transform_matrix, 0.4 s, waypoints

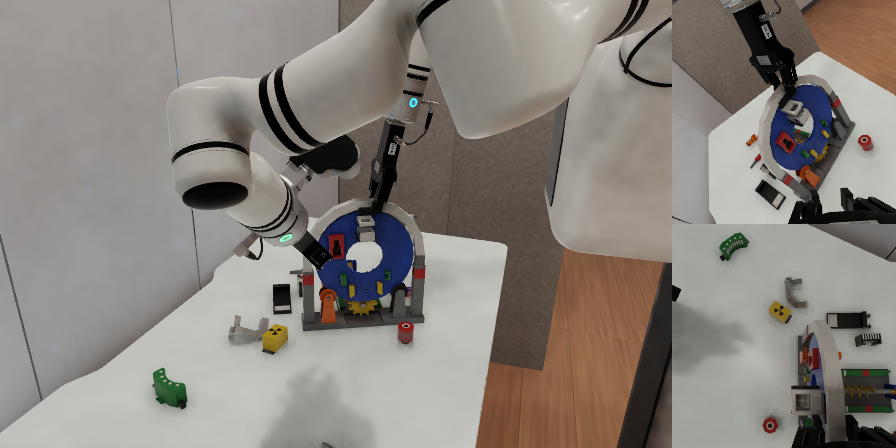R 334 -31 229, 18 10 -98, 45 -89 0, 25. L 363 173 228, 9 -80 -59, -82 28 -49, 25. Camera 117 763 515, 32 -88 -37, -94 -34 0
right matrix: 0.872 0.455 0.183 0.334 0.444 -0.890 0.098 -0.031 0.207 -0.004 -0.978 0.229; gripper: 0.025
left matrix: -0.559 -0.825 0.085 0.363 -0.532 0.279 -0.799 0.173 0.635 -0.492 -0.595 0.228; gripper: 0.025

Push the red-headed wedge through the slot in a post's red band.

right matrix: 0.870 0.456 0.186 0.327 0.445 -0.890 0.098 -0.034 0.210 -0.003 -0.978 0.270; gripper: 0.024
left matrix: -0.560 -0.824 0.085 0.364 -0.533 0.279 -0.799 0.173 0.634 -0.493 -0.595 0.228; gripper: 0.024
